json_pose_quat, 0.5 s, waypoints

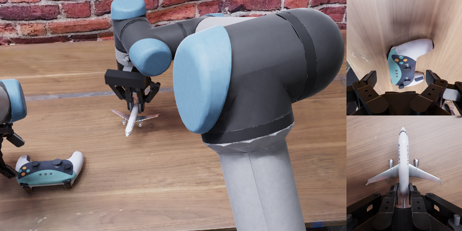R 632 96 70, 0 0 -100, 27 96 0, 16. L 458 369 93, -1 -50 -87, 100 1 -1, 85. Camera -193 76 845, 71 -7 -70, -9 -100 0
{"right": {"position": [0.632, 0.096, 0.070], "rotation": [0.002, -0.136, -0.991, 0.000], "gripper": 0.016}, "left": {"position": [0.458, 0.369, 0.093], "rotation": [0.180, 0.680, 0.686, -0.186], "gripper": 0.085}}

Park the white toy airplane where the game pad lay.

{"right": {"position": [0.630, 0.090, 0.084], "rotation": [0.000, -0.533, -0.846, 0.000], "gripper": 0.000}, "left": {"position": [0.460, 0.375, 0.105], "rotation": [0.181, 0.681, 0.685, -0.183]}}
